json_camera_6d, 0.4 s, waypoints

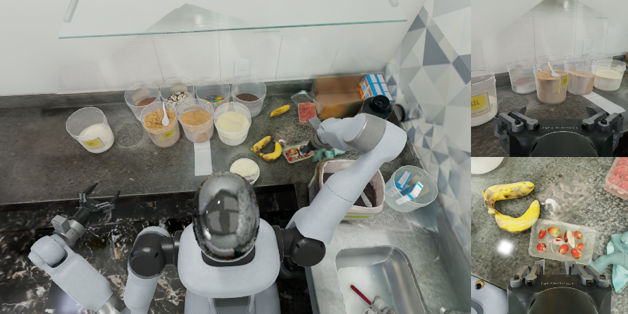R 315 -17 1310, -12 26 96, 89 -41 22, 35. L -500 118 1110, 32 -65 69, 94 30 -16, 102. Camera 1390, 0 -51 -86
{"right": {"position": [0.315, -0.017, 1.310], "rotation": [-0.449, -0.875, 0.182, 0.885, -0.409, 0.221], "gripper": 0.035}, "left": {"position": [-0.500, 0.118, 1.110], "rotation": [0.104, -0.699, -0.708, 0.940, 0.301, -0.160], "gripper": 0.102}}

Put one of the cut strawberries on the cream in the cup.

{"right": {"position": [0.289, -0.006, 1.320], "rotation": [-0.449, -0.879, 0.161, 0.881, -0.406, 0.242], "gripper": 0.034}, "left": {"position": [-0.500, 0.118, 1.110], "rotation": [0.104, -0.699, -0.708, 0.940, 0.301, -0.160], "gripper": 0.102}}
